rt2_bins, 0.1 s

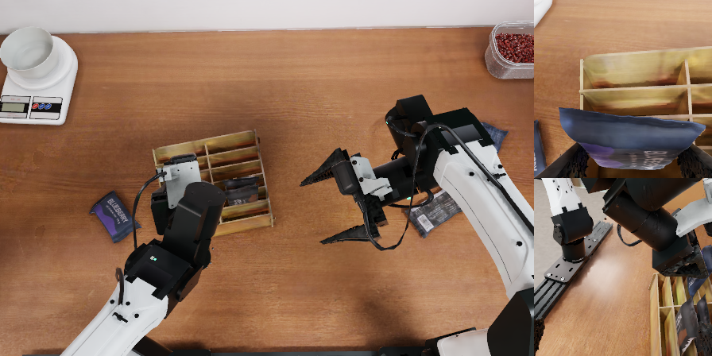R 218 -32 256, -26 92 -31, 96 29 6, 86. L 303 191 152, 80 21 -56, 19 -98 -9, 48. Camera 15 35 901, 37 1 -93, -1 -100 -2

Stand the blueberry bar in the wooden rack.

0 128 128 128 128 128 128 0 130 128 125 127 126 126 127
